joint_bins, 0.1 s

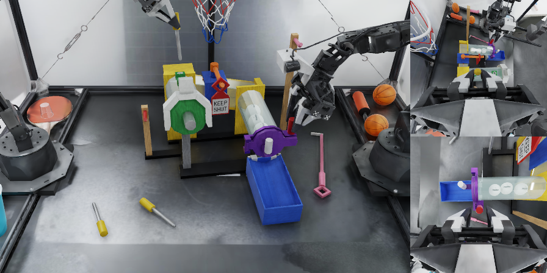R joints -6 -31 48 7 47 -17, 6 -187 161, -6 43 -90, 99 14 0, 38. L joints 30 -15 4 -24 67 22, 129 88 358, -6 -66 -75, -97 -13 19, 16. Camera -830 7 729, 81 1 -59, 1 -100 0

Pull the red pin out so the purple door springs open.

128 128 128 128 128 128 125 129 129 129 127 127 130 0
